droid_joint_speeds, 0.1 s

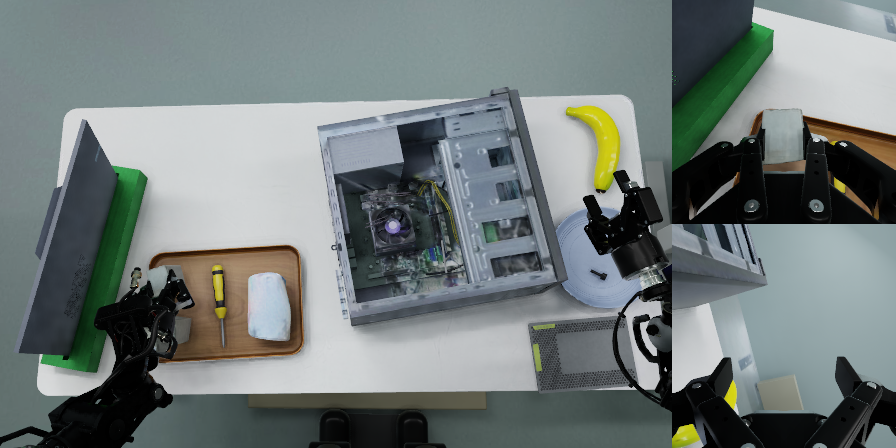R joints 37 -41 21 48 -1 26 29, 550 -370 198, 95 30 -10, 17 -24 95, 88. L joints -40 62 -2 -97 69 18 27, 406 405 95, 74 11 -67, 24 -96 11, 37. Camera 211 45 1252, 25 3 -97, 0 -100 -3

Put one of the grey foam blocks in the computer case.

[0.00, 0.00, 0.00, 0.00, 0.00, 0.00, 0.00, 0.00, -0.37, 0.62, -0.24, -0.60, -0.28, -0.49, 0.20, 0.73]
